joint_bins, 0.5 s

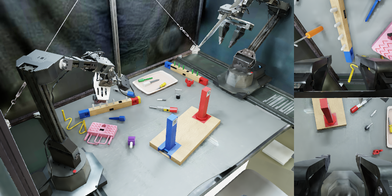R joints -1 -51 28 0 85 0, -1 -287 302, 0 44 -90, 100 1 0, 40. L joints 29 -4 35 30 54 38, 240 230 112, 43 6 -90, -82 45 -36, 44. Camera -573 586 755, 63 -49 -60, -62 -79 0

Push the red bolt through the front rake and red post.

128 128 128 128 128 128 163 143 129 125 104 132 88 179
